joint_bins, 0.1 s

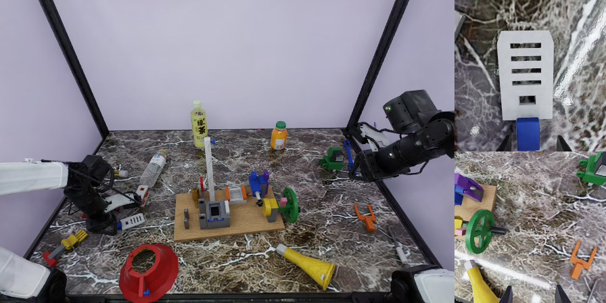R joints 14 62 68 -68 -6 -2, 238 -332 223, 43 21 -88, 27 -96 -10, 35. L joints -7 83 42 -46 7 55, 220 350 21, 3 -14 -99, -88 -47 4, 40. Camera -171 -6 653, 76 1 -65, 0 -100 -1

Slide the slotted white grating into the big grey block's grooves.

128 128 128 128 128 128 94 128 129 128 129 128 128 106
